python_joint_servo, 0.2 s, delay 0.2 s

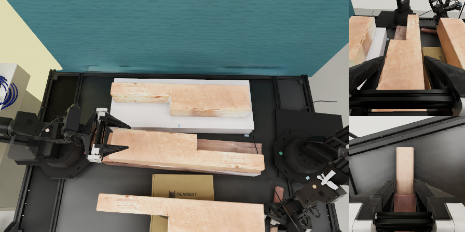R joints 62 -9 62 40 14 -55, -249 -323 17, -44 13 -89, 27 96 0, 23. L joints -1 -53 71 -2 -10 0, -2 177 258, -2 -99 -15, -100 1 5, 56. Camera -182 29 915, 35 1 -94, 2 -100 0
right.servo_j([1.078, -0.149, 1.089, 0.705, 0.238, -0.964])
right.gripper.move(0.023)
left.servo_j([-0.022, -0.932, 1.245, -0.039, -0.170, 0.006])
left.gripper.move(0.056)

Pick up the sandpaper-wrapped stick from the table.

right.servo_j([1.033, -0.358, 1.019, 0.452, 0.472, -0.714])
right.gripper.move(0.000)
left.servo_j([-0.027, -0.921, 1.225, -0.031, -0.146, 0.015])
